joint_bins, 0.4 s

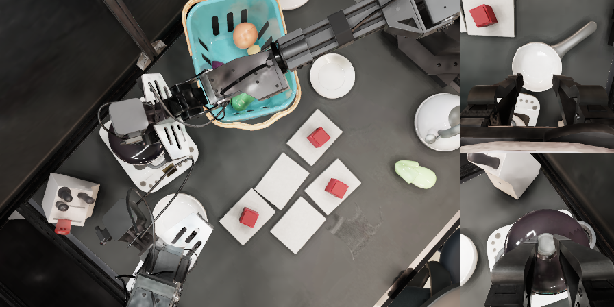R joints -27 37 -19 -4 22 4, 312 138 128, 35 68 -64, 89 -46 0, 25. L joints 24 -15 32 1 73 -67, 111 223 158, -1 -1 -100, 0 100 -1, 47. Camera 153 60 781, 0 -2 -100, -74 -67 1

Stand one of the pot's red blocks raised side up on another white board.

123 93 166 128 128 129 0 128 128 128 128 128 128 173
